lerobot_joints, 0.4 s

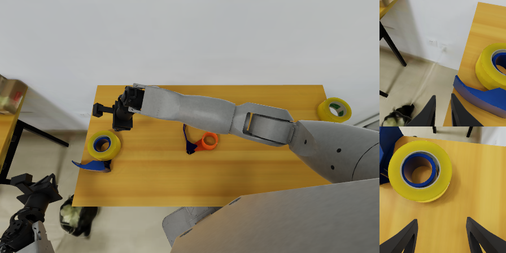R joints -32 -14 54 77 -6 -47 35, 591 136 147, 20 54 -82, 92 -38 -3, 53. L joints -22 29 11 -102 21 27 17, 504 421 162, 81 -17 -56, -21 -98 0, 17. Torso joints -192. Base. Head -29 68. Camera 184 24 852, 33 -18 -93, -50 -87 0
{"right_j1.pos": -32.1, "right_j2.pos": -14.0, "right_j3.pos": 54.1, "right_j4.pos": 76.6, "right_j5.pos": -6.5, "right_j6.pos": -47.4, "right_j7.pos": 34.5, "right_grip.pos": 59, "left_j1.pos": -21.5, "left_j2.pos": 29.2, "left_j3.pos": 10.7, "left_j4.pos": -101.9, "left_j5.pos": 21.4, "left_j6.pos": 27.2, "left_j7.pos": 17.1, "left_grip.pos": 18, "t1.pos": -191.9, "forward.pos": 0.0, "left.pos": 0.0, "turn_left.pos": 0.0, "pan.pos": -29.4, "tilt.pos": 68.3}

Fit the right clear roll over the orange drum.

{"right_j1.pos": -22.4, "right_j2.pos": -25.9, "right_j3.pos": 47.9, "right_j4.pos": 91.7, "right_j5.pos": -10.6, "right_j6.pos": -50.2, "right_j7.pos": 29.7, "right_grip.pos": 60, "left_j1.pos": -21.5, "left_j2.pos": 29.2, "left_j3.pos": 10.7, "left_j4.pos": -101.9, "left_j5.pos": 21.4, "left_j6.pos": 27.2, "left_j7.pos": 17.1, "left_grip.pos": 19, "t1.pos": -191.9, "forward.pos": 0.0, "left.pos": 0.0, "turn_left.pos": 0.0, "pan.pos": -29.4, "tilt.pos": 68.3}
